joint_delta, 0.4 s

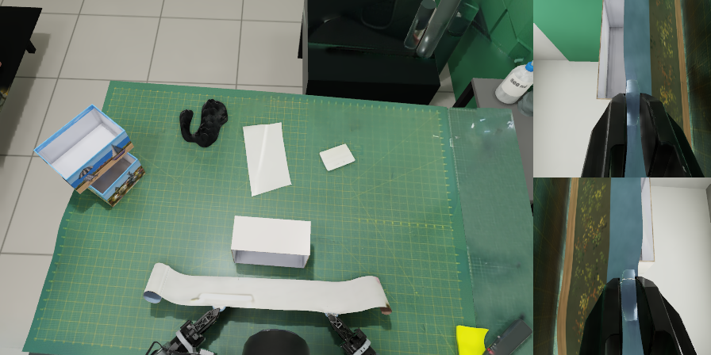R joints 11 -48 15 -3 -72 -26 -44, 197 -134 79, 69 72 2, -4 0 100, 9. L joints 23 52 1 -5 70 -36 45, 186 158 81, 74 -67 3, 4 0 -100, 9. Camera 52 38 1151, 44 2 -90, 8 -100 2

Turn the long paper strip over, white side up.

R537470493466576469580491 L547520508471421481410491
